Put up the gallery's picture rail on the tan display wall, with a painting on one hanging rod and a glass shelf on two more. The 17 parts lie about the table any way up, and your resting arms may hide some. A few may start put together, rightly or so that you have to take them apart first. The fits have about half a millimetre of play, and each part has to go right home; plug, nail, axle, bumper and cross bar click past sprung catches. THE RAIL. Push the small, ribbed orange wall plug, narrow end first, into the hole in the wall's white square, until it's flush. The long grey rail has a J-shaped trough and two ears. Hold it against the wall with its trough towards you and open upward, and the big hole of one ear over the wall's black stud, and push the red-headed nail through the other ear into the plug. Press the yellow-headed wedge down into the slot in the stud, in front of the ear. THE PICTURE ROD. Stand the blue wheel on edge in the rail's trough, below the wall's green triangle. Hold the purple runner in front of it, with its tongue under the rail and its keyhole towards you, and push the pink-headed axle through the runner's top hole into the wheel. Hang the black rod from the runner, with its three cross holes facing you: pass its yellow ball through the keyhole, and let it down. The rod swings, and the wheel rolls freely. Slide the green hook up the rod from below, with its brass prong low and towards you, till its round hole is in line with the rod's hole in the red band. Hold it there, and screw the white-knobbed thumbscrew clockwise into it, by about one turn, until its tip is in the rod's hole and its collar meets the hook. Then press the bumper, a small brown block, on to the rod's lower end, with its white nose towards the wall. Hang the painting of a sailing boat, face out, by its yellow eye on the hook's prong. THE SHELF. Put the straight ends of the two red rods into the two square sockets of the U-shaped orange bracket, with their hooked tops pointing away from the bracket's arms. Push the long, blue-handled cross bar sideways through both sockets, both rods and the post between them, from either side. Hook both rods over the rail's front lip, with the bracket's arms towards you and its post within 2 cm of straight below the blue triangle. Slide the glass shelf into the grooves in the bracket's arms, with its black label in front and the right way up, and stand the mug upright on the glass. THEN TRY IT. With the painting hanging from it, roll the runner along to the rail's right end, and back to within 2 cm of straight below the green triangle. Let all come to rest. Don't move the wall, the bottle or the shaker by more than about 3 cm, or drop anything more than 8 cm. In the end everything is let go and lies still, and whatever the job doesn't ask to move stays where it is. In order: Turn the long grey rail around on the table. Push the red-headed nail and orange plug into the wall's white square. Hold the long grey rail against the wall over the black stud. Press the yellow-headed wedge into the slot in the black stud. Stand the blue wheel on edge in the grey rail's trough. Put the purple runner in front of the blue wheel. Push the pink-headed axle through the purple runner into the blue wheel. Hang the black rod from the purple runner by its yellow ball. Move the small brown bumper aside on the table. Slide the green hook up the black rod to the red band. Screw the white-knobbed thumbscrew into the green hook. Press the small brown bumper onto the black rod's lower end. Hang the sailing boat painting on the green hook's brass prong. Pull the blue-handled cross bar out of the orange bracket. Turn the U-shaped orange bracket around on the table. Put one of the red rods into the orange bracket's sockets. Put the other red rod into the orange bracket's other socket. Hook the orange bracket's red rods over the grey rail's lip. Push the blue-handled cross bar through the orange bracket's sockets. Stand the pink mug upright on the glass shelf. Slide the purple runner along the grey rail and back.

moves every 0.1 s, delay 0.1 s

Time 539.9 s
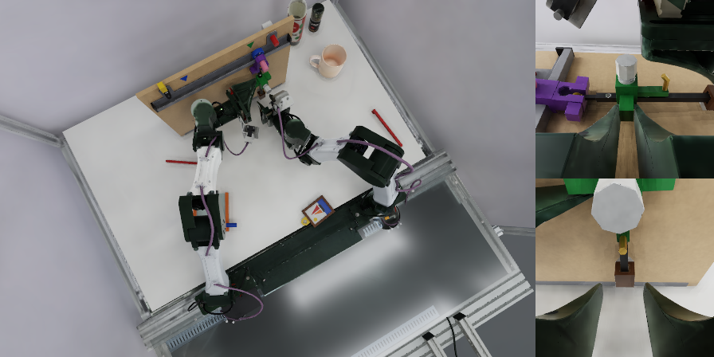C583 R500716346448504586586504551042 L496693347588501547502600495014

R494510515
R495513513499501498500
R496515513498501497500
R496516514498501496500
R496515514498501497500
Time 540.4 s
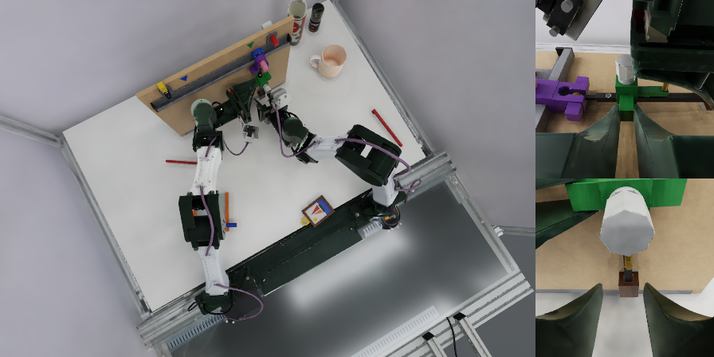C583 R498715348449502586586505551042 L496693347588501547502600495014

R498516512498501496500
R500519509497500495500
R500520508497500495500
R500519507497500495500
R500519507497500495500
